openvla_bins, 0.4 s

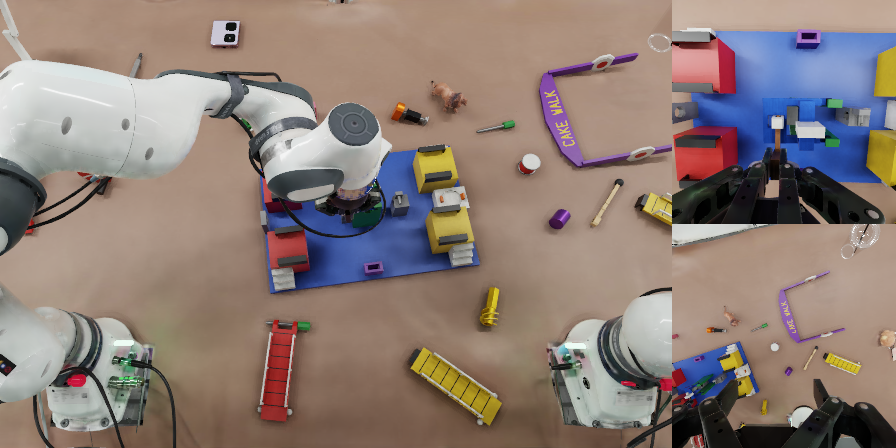R 549 -398 674, -4 38 92, 99 16 -3, 85. L 24 -21 959, 0 34 94, 99 -14 5, 9. Camera 1027, -1 -35 -94

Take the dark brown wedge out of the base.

128 128 128 128 128 128 255 130 137 123 131 126 127 0
